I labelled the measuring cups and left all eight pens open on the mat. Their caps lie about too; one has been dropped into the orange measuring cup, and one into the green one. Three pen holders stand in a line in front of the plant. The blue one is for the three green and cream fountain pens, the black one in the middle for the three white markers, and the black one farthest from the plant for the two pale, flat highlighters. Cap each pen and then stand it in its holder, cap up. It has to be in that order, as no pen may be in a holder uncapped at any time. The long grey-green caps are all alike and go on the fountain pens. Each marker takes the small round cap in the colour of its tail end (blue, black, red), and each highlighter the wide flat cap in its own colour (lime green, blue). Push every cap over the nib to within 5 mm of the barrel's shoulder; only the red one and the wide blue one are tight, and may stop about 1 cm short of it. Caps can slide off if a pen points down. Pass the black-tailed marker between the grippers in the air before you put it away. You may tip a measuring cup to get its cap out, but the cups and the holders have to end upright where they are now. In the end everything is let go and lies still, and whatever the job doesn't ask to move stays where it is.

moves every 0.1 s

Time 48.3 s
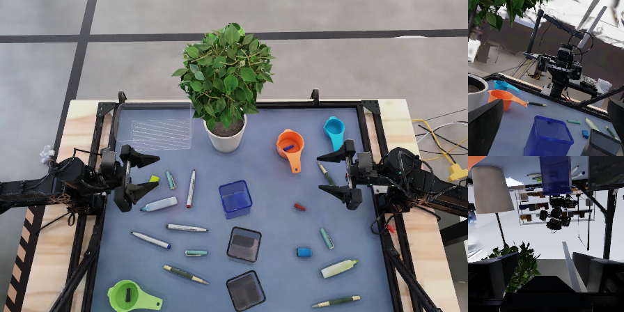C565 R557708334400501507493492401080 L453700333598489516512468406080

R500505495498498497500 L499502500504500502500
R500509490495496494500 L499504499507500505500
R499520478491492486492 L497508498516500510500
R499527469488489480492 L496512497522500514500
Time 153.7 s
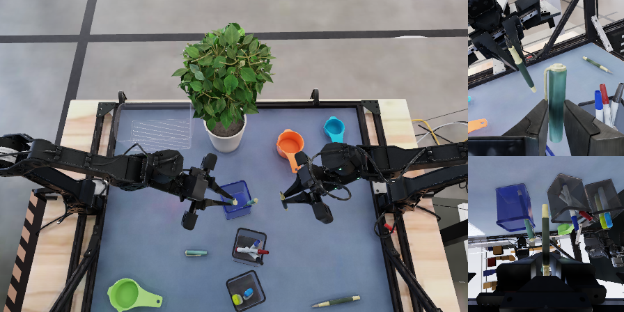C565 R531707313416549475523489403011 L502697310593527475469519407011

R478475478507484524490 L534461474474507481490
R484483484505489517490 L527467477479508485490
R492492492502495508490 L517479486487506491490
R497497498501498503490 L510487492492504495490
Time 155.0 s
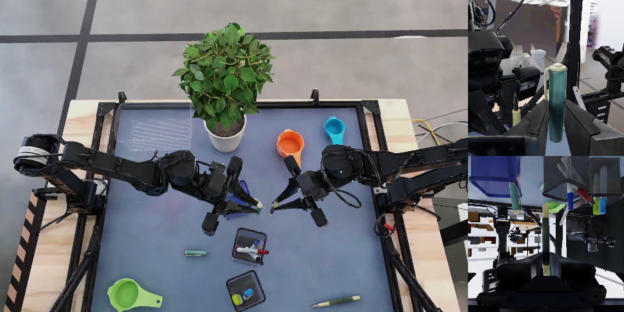C565 R525701308412533466537501407011 L516683303593500463463499407011

L516485508
L517485509501501499490
L518485509
L517485508
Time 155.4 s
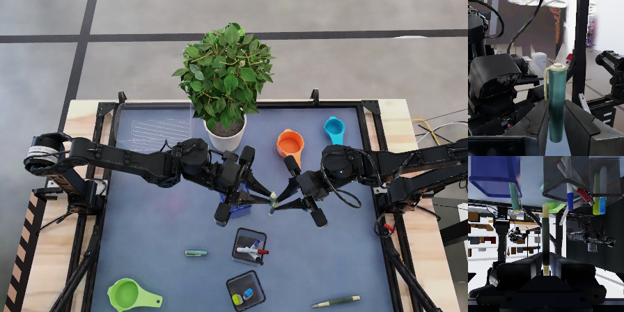C565 R525701308412533465537501407011 L522678306592500462462500408011

L514488506
L510491505
L505495503
L502498500
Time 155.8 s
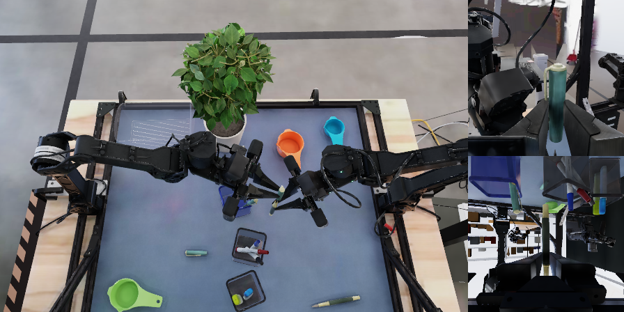C565 R525701308412533465537501407011 L526674308593500462462500407011

hold
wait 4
L500501500
L500504501
L500505500
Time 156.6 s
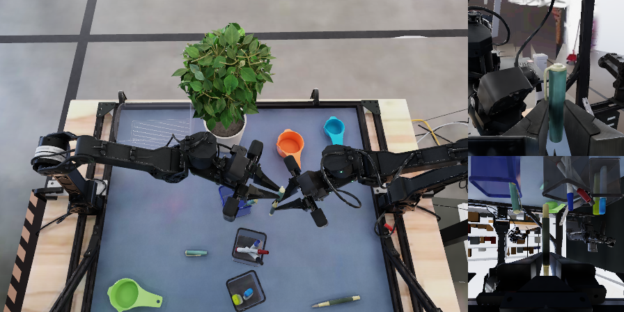C565 R525701308412533465537501407011 L527675308592500462462500408011

L500505499
L500506500
L500506500
L500505500
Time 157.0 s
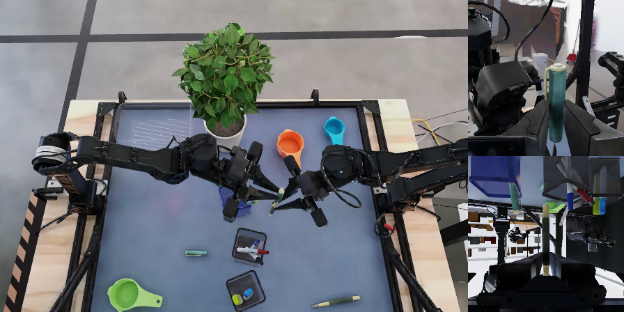C565 R525701308412533465537501407011 L527677308592500462462500408011

L500504500
L500505500
L500506500
L500505500
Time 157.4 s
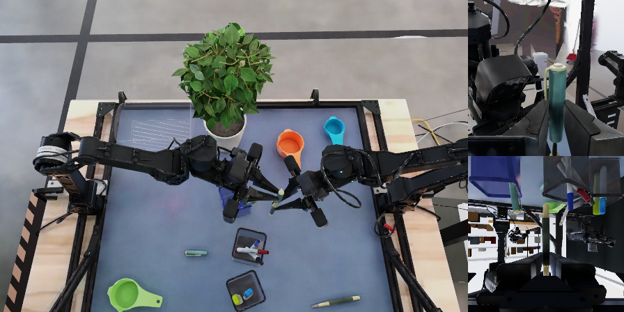C565 R525701308412533465537501407011 L527678308592500462462500408011

L500506500
L500505500
L500506500
L500504500
